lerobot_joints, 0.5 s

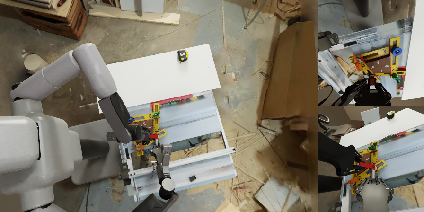R joints 52 46 -63 -80 43 31 59, 449 -74 50, -1 77 -64, 93 -23 -29, 11. L joints -108 11 119 -95 10 -17 -57, 419 -30 77, 27 -6 -96, 22 98 0, 15. Camera 460 -84 1135, 4 18 -98, 97 -23 0
{"right_j1.pos": 52.5, "right_j2.pos": 46.5, "right_j3.pos": -63.5, "right_j4.pos": -79.9, "right_j5.pos": 42.7, "right_j6.pos": 30.8, "right_j7.pos": 58.6, "right_grip.pos": 16, "left_j1.pos": -107.8, "left_j2.pos": 11.4, "left_j3.pos": 118.9, "left_j4.pos": -95.0, "left_j5.pos": 10.1, "left_j6.pos": -16.7, "left_j7.pos": -57.3, "left_grip.pos": 22}

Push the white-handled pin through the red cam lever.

{"right_j1.pos": 52.5, "right_j2.pos": 46.5, "right_j3.pos": -63.4, "right_j4.pos": -79.9, "right_j5.pos": 42.6, "right_j6.pos": 30.8, "right_j7.pos": 58.6, "right_grip.pos": 0, "left_j1.pos": -106.5, "left_j2.pos": 12.4, "left_j3.pos": 125.3, "left_j4.pos": -111.8, "left_j5.pos": 27.4, "left_j6.pos": 10.1, "left_j7.pos": -56.0, "left_grip.pos": 0}
